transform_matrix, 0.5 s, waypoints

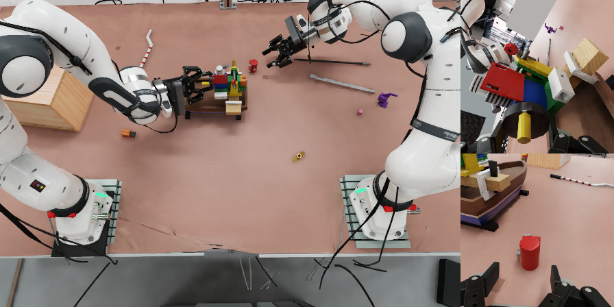R 600 -163 56, -18 85 -50, 98 21 0, 67. L 417 74 160, 39 -90 -22, -50 -1 -86, 56. Camera -225 8 1027, 37 -1 -93, -2 -100 0
right matrix: -0.104 0.978 -0.181 0.600 0.488 0.208 0.848 -0.163 0.867 0.000 -0.499 0.056; gripper: 0.067
left matrix: -0.772 -0.503 0.389 0.417 -0.445 -0.010 -0.896 0.074 0.454 -0.864 -0.216 0.160; gripper: 0.056

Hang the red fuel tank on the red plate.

right matrix: -0.090 0.983 -0.157 0.590 0.490 0.181 0.853 -0.128 0.867 0.000 -0.498 0.038
left gripper: 0.016
